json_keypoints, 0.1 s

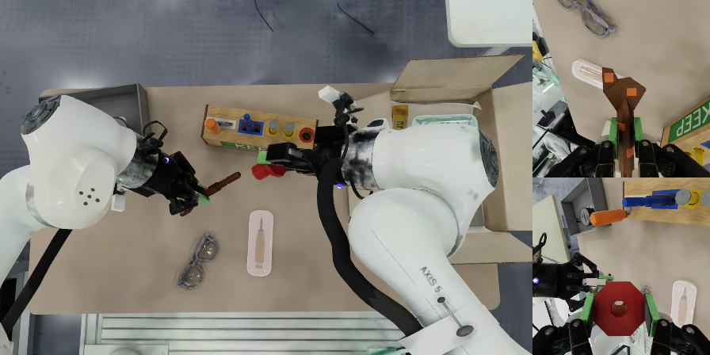R 547 -6 274, 11 73 -68, -12 -67 -73, 57. L 491 145 176, -27 -47 -84, 91 17 -38, 19. Camera 445 -2 904, 11 1 -99, 1 -100 -1
{"right": {"points": [534.2, -93.1, 355.8, 552.1, 19.5, 302.4, 542.7, -31.6, 246.2]}, "left": {"points": [522.6, 200.5, 277.7, 508.5, 147.8, 169.1, 473.0, 141.2, 183.9]}}

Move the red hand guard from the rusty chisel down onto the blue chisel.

{"right": {"points": [540.9, -83.1, 359.2, 557.4, 12.5, 286.3, 554.3, -13.2, 260.9]}, "left": {"points": [537.4, 218.2, 273.4, 515.3, 168.1, 166.2, 497.0, 164.6, 173.5]}}
